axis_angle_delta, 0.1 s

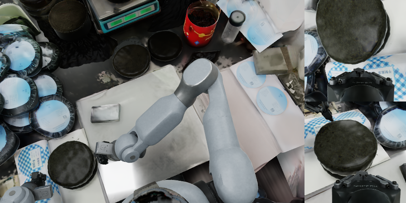R 320 153 116, 28 51 -81, 88 -47 1, 0. L 321 374 116, 36 -5 -93, -90 24 -36, 0. Camera 78 -15 1277, 30 -13 -95, -40 -92 0

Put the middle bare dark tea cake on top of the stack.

right position: 0.1 0.0 0.2; rotation: -0.64 -0.74 -0.20 0.2
left position: 0.1 0.0 0.2; rotation: 0.55 -0.82 -0.17 0.2
